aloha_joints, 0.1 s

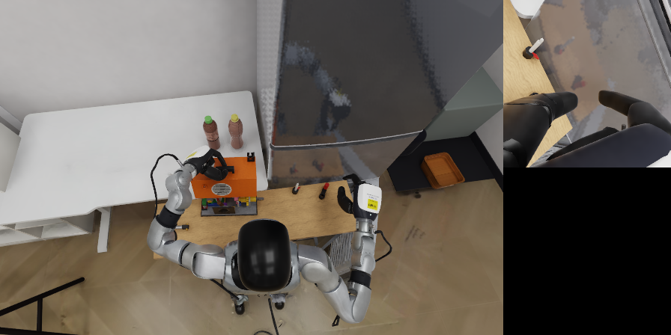R joints 45 -37 -36 -22 -15 -16 -7, 283 -313 221, 77 38 -52, 64 -35 69, 25, tips -19 103 186, -19 141 195, -18 101 111, -37 101 107, -57 105 101. L joints -29 61 -4 -25 -1 51 -52, 351 114 236, 0 -78 -63, 99 11 -13, 15, tips 9 105 187, 11 136 192, 12 102 112, 31 108 109, 50 113 101. Camera -112 24 1120, 46 -1 -89, -3 -100 -1
[-0.505, 1.057, -0.076, -0.431, -0.018, 0.883, -0.915, 0.15, 0.009, 0.105, 0.187, 0.011, 0.136, 0.192, 0.012, 0.102, 0.112, 0.031, 0.108, 0.109, 0.050, 0.113, 0.101, 0.778, -0.643, -0.625, -0.380, -0.265, -0.272, -0.122, 0.24, -0.019, 0.103, 0.186, -0.019, 0.141, 0.195, -0.018, 0.101, 0.111, -0.037, 0.101, 0.107, -0.057, 0.105, 0.101]

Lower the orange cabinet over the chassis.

[-0.356, 1.076, 0.049, -0.609, -0.048, 0.949, -0.915, 0.00, 0.009, 0.104, 0.188, 0.011, 0.135, 0.192, 0.012, 0.102, 0.112, 0.031, 0.108, 0.109, 0.050, 0.113, 0.101, 0.778, -0.643, -0.625, -0.380, -0.265, -0.272, -0.122, 0.27, -0.019, 0.104, 0.186, -0.019, 0.141, 0.195, -0.018, 0.101, 0.111, -0.038, 0.101, 0.107, -0.057, 0.105, 0.101]
